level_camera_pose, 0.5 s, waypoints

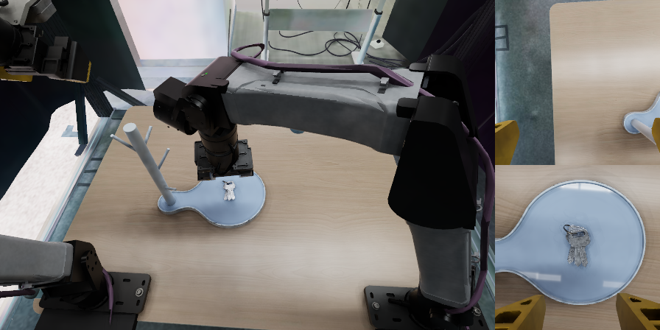R -53 439 300, -2 98 19, 100 0 9, 50. L -334 249 375, 3 89 46, 100 0 -7, 94. Camera 554, -2 81 59, 100 2 0
R487610325498598519600500509050 L416562344503589546600500493094

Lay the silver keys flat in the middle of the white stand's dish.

R487610325499598519600499509050
